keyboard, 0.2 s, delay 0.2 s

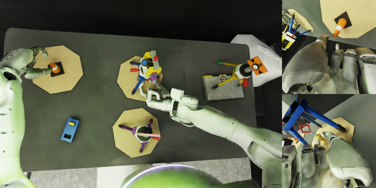R 177 806 193, -46 5 89, 88 -13 46, 14, tips -47 -80 195, -45 -100 195, -29 -73 101, -9 -77 96, 11 -85 87. L -224 750 236, 44 88 19, -39 0 92, 42, tips -48 71 197, -47 121 197, -23 80 98, -2 81 92, 15 86 84. Camera 857, 19 97 16, 98 -19 0

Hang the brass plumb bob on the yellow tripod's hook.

R> d1 s3 x8 L> z3
